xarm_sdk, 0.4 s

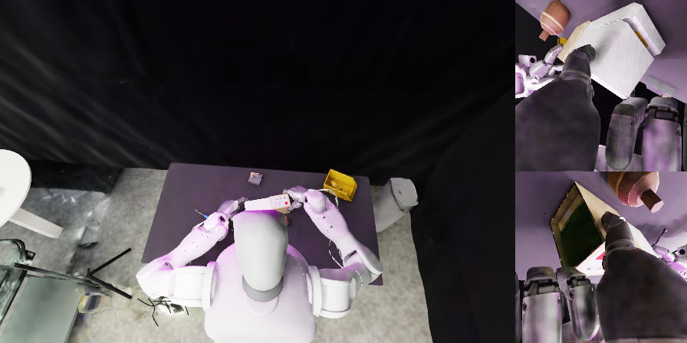R 458 -127 72, -6 25 -97, -98 -21 1, 69, tips -53 -58 200, -53 -144 201, -25 -78 97, -4 -80 91, 14 -84 82. L 413 88 67, 15 -69 -71, 98 22 0, 63, tips -50 68 196, -52 147 196, -22 83 95, -3 85 90, 15 90 78. Camera -93 -1 1357, 50 3 -87, 4 -100 -1
right.set_servo_cartesian([458.4, -126.7, 72.4, 179.7, 14.8, -78.2])
right.set_gripper_position(608)
right.move_thumb(-52.9, -57.6, 200.2)
right.move_index(-52.9, -143.8, 200.5)
right.move_middle(-25.4, -78.4, 96.9)
right.move_ring(-4.4, -80.0, 90.5)
right.move_little(14.1, -84.4, 81.8)
left.set_servo_cartesian([413.2, 87.6, 66.8, 179.7, 44.8, 102.2])
left.set_gripper_position(554)
left.move_thumb(-49.7, 67.8, 195.6)
left.move_index(-51.8, 146.5, 195.5)
left.move_middle(-22.2, 83.3, 95.4)
left.move_ring(-3.1, 84.9, 89.6)
left.move_little(15.3, 90.0, 78.1)

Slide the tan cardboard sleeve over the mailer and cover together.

right.set_servo_cartesian([454.0, -105.1, 72.5, 179.7, 15.2, -77.9])
right.set_gripper_position(485)
right.move_thumb(-53.0, -57.5, 200.2)
right.move_index(-53.1, -144.2, 200.5)
right.move_ring(-4.4, -79.9, 90.6)
right.move_little(14.0, -84.6, 81.7)
left.set_servo_cartesian([413.4, 87.7, 66.9, 179.7, 44.8, 102.2])
left.set_gripper_position(427)
left.move_index(-51.7, 146.4, 195.6)
